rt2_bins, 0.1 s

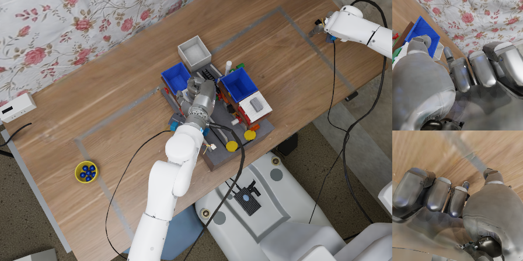R 558 -531 48, 0 22 -98, 1 98 22, 37, tips -64 -138 237, -60 -184 238, -29 -143 139, -8 -143 134, 11 -149 126. L 589 88 304, 91 13 -39, 18 -98 10, 30, tips -65 147 220, -64 187 222, -33 153 124, -12 156 120, 8 161 112. Camera 275 271 1205, 20 -14 -97, -58 -81 0

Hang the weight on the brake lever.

0 132 116 131 119 128 129 151 128 128 128 128 128 128 128 128 128 128 128 128 128 128 128 128 128 128 128 128 128 171 128 128 128 128 128 128 128 128 128 128 128 128 128 128 128
